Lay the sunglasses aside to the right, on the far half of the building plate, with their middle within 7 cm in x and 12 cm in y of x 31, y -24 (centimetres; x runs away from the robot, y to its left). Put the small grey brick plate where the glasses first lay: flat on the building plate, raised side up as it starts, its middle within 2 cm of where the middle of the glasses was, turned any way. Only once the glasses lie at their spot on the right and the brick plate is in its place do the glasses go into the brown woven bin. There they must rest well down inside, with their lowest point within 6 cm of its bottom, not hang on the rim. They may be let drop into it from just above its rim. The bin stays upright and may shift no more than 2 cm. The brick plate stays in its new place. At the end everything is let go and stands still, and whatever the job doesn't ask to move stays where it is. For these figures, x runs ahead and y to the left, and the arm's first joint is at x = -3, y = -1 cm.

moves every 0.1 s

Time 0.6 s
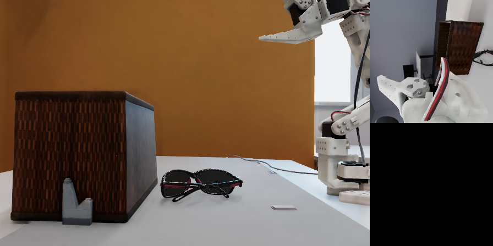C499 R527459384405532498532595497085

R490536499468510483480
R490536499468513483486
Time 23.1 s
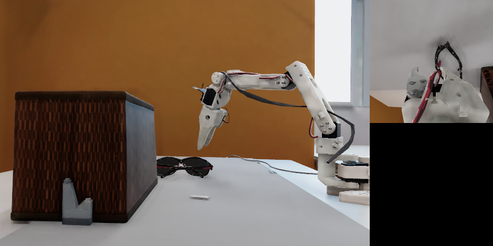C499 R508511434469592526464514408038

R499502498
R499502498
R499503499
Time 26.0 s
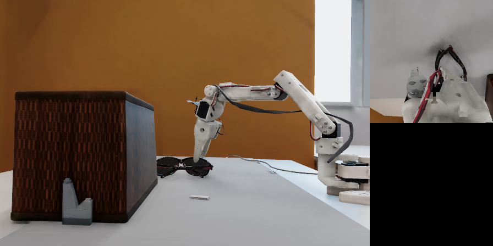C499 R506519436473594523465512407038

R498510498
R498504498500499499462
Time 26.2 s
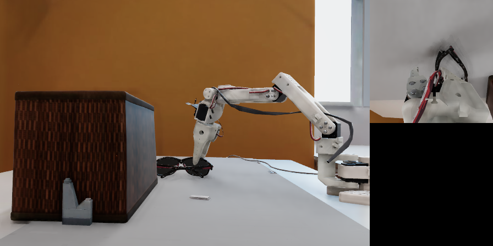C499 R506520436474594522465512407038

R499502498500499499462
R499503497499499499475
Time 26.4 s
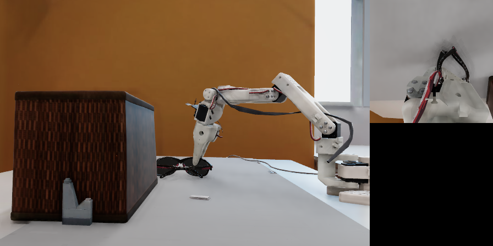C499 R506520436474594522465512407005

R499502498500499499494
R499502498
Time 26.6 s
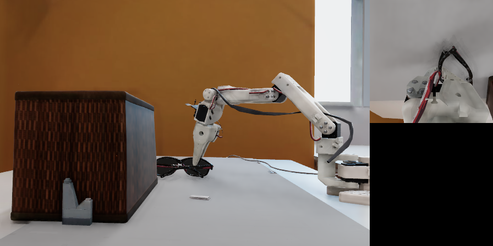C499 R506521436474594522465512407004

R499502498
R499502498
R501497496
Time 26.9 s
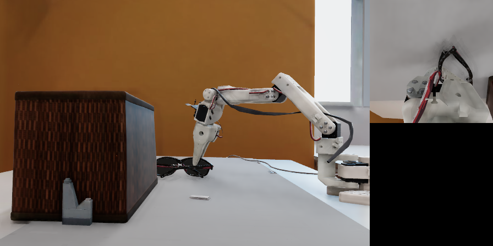C499 R506521436474594522465512407004

R504493494
R506487493501499501498
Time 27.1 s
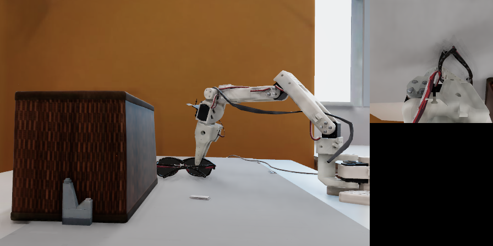C499 R507520435476595521465512407004

R505481493502499503498
R502486496502499502498
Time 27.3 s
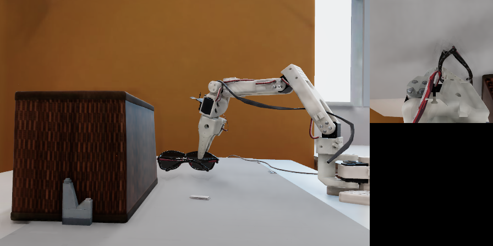C499 R508517434474594522465512407004

R500495498
R499500498
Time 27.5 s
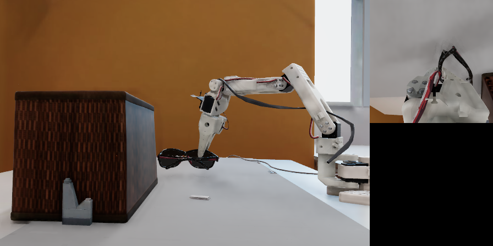C499 R508516434473594523465512407004

R499499498
R499499498
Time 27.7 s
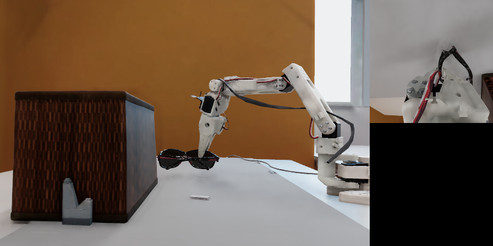C499 R509516434474594522465512407004

R499499498
R498499498
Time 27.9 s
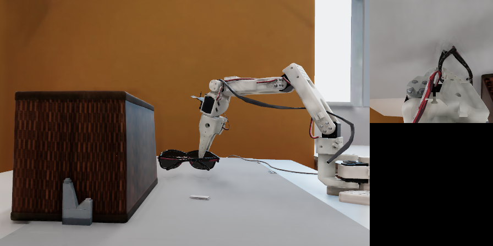C499 R509516434474594522465512407004

R498498499
R498498499
R499499498
R499499498
R499499499
R498498499
R498498499
R498499498
R499500498
R498499498
R498499499
R499499499
R499500498
R499499498
R498498499
R498498499
R499499498
R499499498
R498499499
R498498499
R500487497502500504498
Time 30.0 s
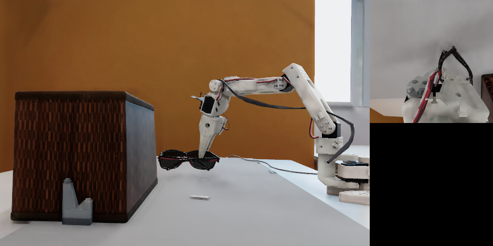C499 R509516434474594522465512407003

R502476495505500508498
R494456495508502516498
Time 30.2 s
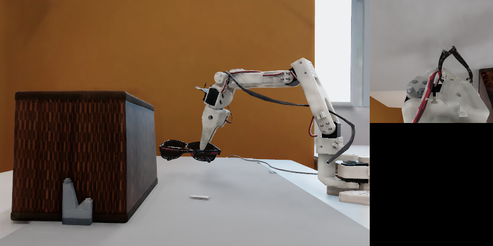C499 R509510433468591527463514408003

R486445495509505522498
R479443488508503525498
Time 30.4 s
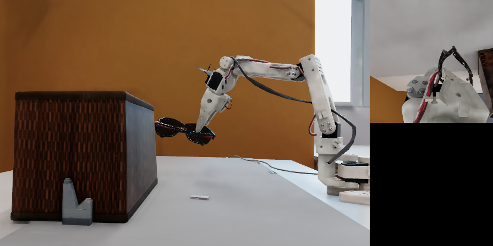C499 R506499432455583534457513411003

R475446482505502526498
R471454472502498526498
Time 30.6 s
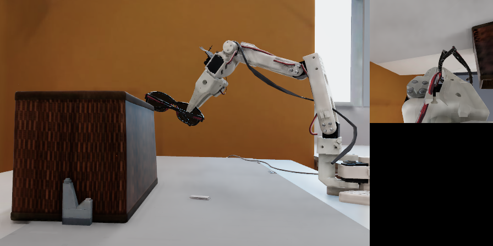C499 R502491429445575537454509412003

R470459464501494527498
R466468458500490527498
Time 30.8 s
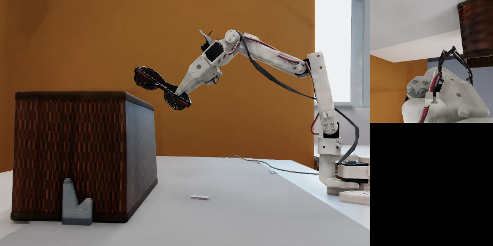C499 R493481421426558534457499410003

R464475456498488526498
R463490454496487521498
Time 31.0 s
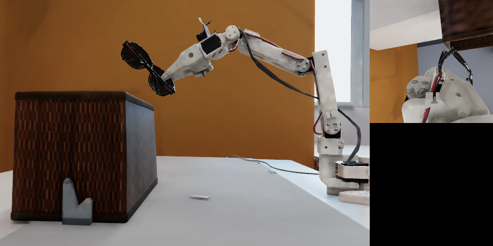C499 R486475412414542527466490406003

R462497454495486519498
R469510463495489511498
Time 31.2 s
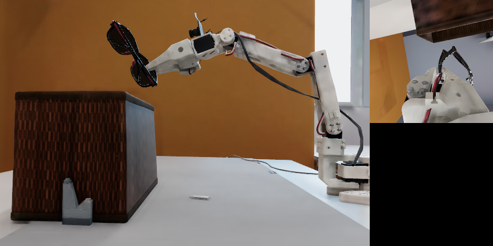C499 R478474403407531518476484404003

R475518473496492505498
R483520483497495501498
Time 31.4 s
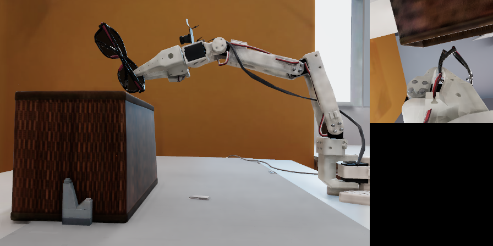C499 R474478399405529513481481404003

R489521488498497498498
R495510495
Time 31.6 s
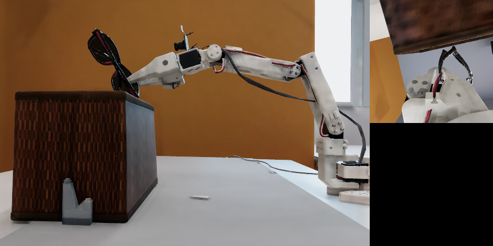C499 R472481398405529512482480404003

R499503499500500500498
hold
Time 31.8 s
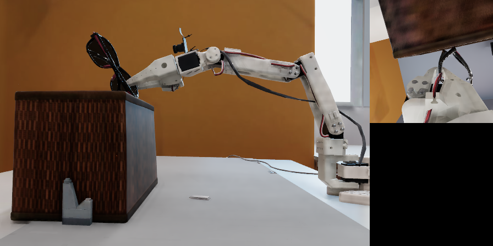C499 R472482398405530511482480404003

hold
hold
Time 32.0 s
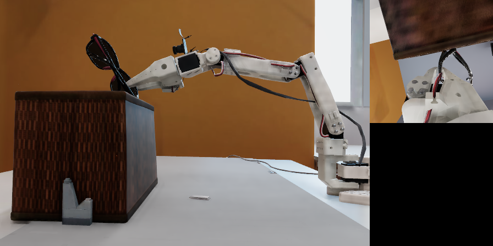C499 R472483398405531511482480404003

hold
R499499499501500500540
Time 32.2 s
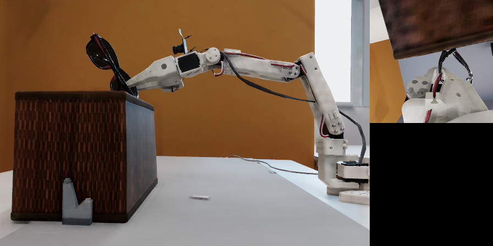C499 R472482398405530511482480404003

R499500500501500500540
R500500500500500500533
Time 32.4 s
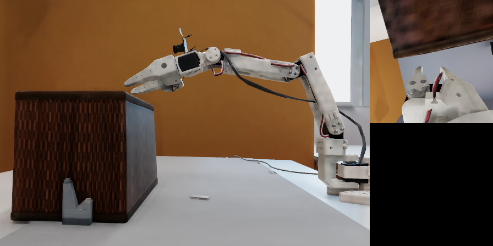C499 R472482398405530511482480404031

R500500500500500500514
hold
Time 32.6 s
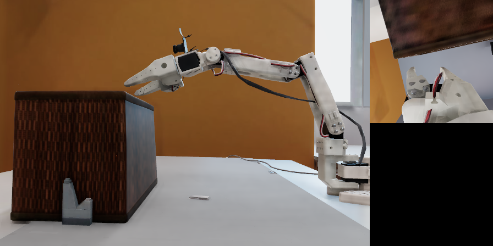C499 R472482398405530511482480404044

hold
hold
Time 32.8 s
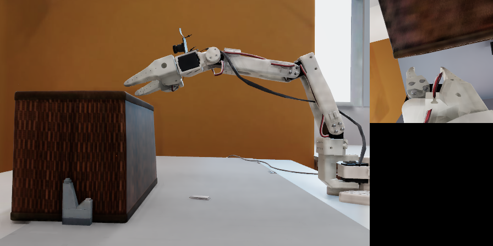C499 R472482398405530511482480404045

hold
R508496499
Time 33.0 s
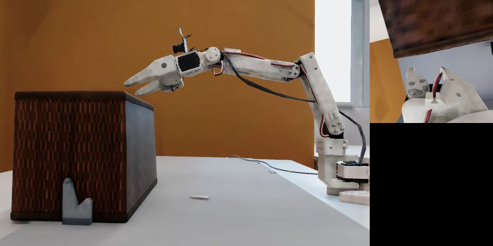C499 R472482398405530511482480404045

R516491498
R533482496
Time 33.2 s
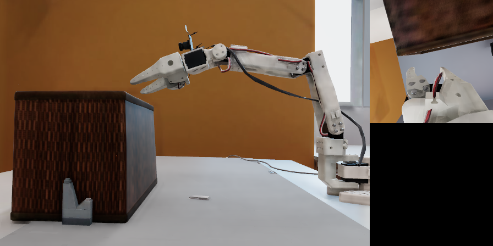C499 R474481398406531511482480404045

R546477495
R541480495500500500500
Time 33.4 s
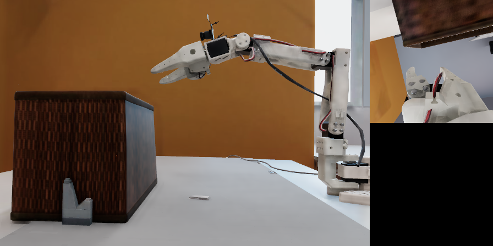C499 R485475396405530511482480404045

R531489495
R516497498
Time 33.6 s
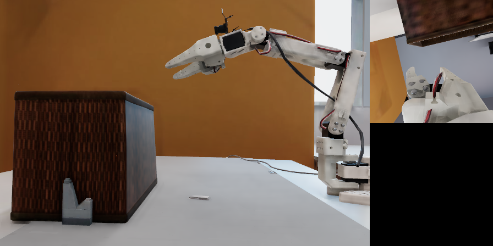C499 R491473396405530511482480404045

R505498499
hold
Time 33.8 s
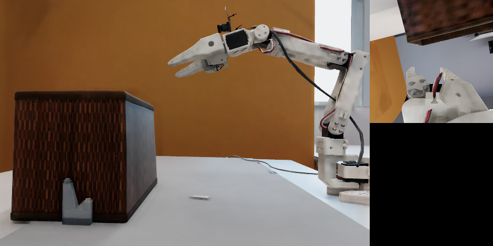C499 R491473395405530511482480404045

hold
hold
hold
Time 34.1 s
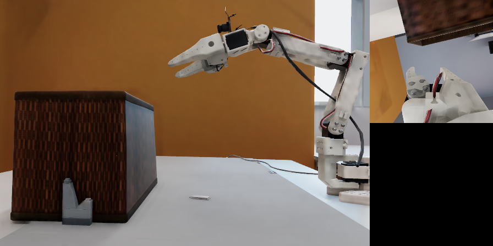C499 R491473395405530511482480404045

hold
hold
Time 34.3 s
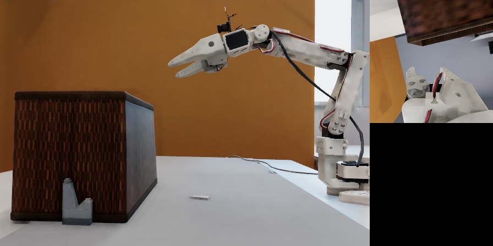C499 R491473395405530511482480404045

hold
hold
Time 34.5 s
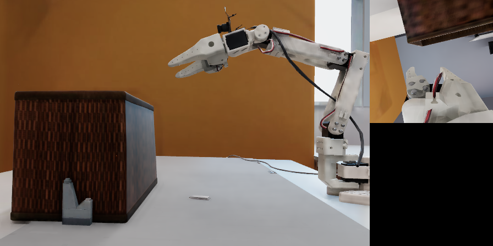C499 R491473395405530511482480404045

hold
hold
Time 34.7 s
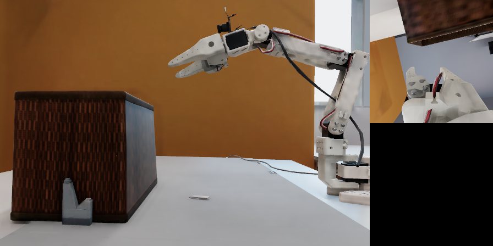C499 R491473395405530511482480404045

hold
hold
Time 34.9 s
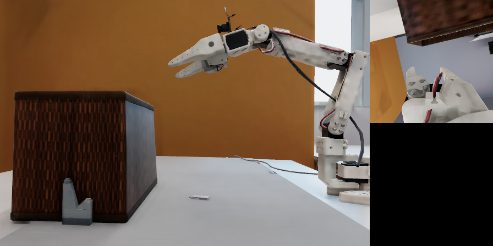C499 R491473395405530511482480404045

hold
hold
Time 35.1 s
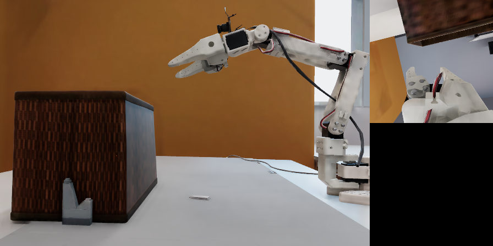C499 R491473395405530511482480404045

hold
hold
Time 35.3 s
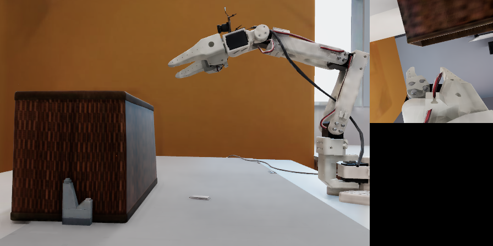C499 R491473395405530511482480404045

done
